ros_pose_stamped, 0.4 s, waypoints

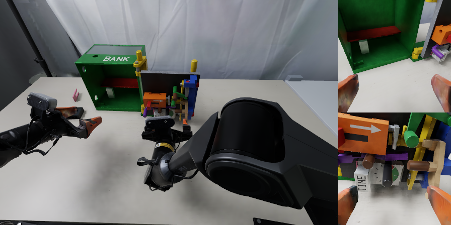R 356 -14 66, 97 -12 -23, -9 -99 12, 99. L 331 257 133, 83 -43 -36, -45 -89 2, 99. Camera -14 -12 481, 72 0 -70, 0 -100 0
right_pose: {position: {x: 0.3561, y: -0.0140, z: 0.0664}, orientation: {x: 0.785, y: 0.000, z: 0.615, w: 0.074}}
right_gripper: {position: 0.0989}
left_pose: {position: {x: 0.3313, y: 0.2575, z: 0.1327}, orientation: {x: 0.803, y: -0.186, z: 0.548, w: 0.142}}
left_gripper: {position: 0.0995}

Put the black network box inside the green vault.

right_pose: {position: {x: 0.3191, y: 0.0143, z: 0.0666}, orientation: {x: 0.803, y: 0.117, z: 0.584, w: 0.027}}
right_gripper: {position: 0.0997}
left_pose: {position: {x: 0.3548, y: 0.3066, z: 0.1034}, orientation: {x: 0.831, y: -0.120, z: 0.535, w: 0.091}}
left_gripper: {position: 0.0994}
